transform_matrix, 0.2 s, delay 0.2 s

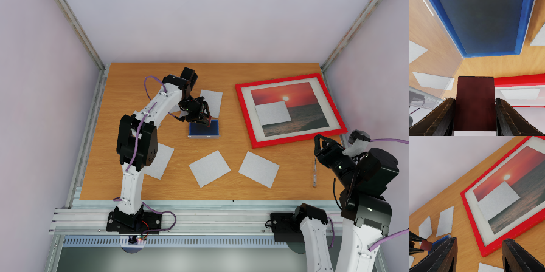R 227 -316 279, 89 10 -45, -19 -81 -55, 37. L 392 36 101, -14 -60 -79, 98 -18 -4, 31. Camera -34 54 891, 41 -1 -91, 1 -100 1
right matrix: 0.417 -0.187 0.889 0.227 -0.573 -0.813 0.098 -0.316 0.705 -0.551 -0.447 0.279; gripper: 0.037
left matrix: 0.121 0.982 -0.142 0.392 0.778 -0.182 -0.601 0.036 -0.616 -0.038 -0.787 0.101; gripper: 0.031

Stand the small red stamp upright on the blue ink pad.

right matrix: 0.418 -0.187 0.889 0.227 -0.574 -0.813 0.098 -0.316 0.705 -0.551 -0.447 0.279; gripper: 0.036
left matrix: 0.129 0.985 -0.115 0.403 0.788 -0.172 -0.591 0.038 -0.602 -0.015 -0.798 0.084; gripper: 0.025
